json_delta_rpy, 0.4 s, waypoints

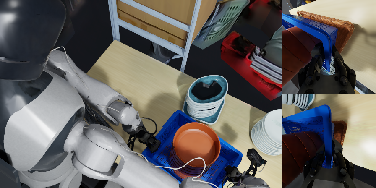R 283 -625 130, 39 43 -81, -12 -85 -51, 11. L 211 -320 125, 2 -61 -79, 11 79 -60, 15. Camera -134 -463 1277, 41 25 -88, 52 -85 0

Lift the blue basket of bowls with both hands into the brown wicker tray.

{"right": {"position": {"x": -4.6, "y": 0.0, "z": -20.1}, "rotation": {"roll": -0.1, "pitch": 0.7, "yaw": 0.1}, "grip": 0.00}, "left": {"position": {"x": 4.1, "y": -2.2, "z": -8.0}, "rotation": {"roll": -0.3, "pitch": -0.8, "yaw": 0.5}, "grip": 0.00}}
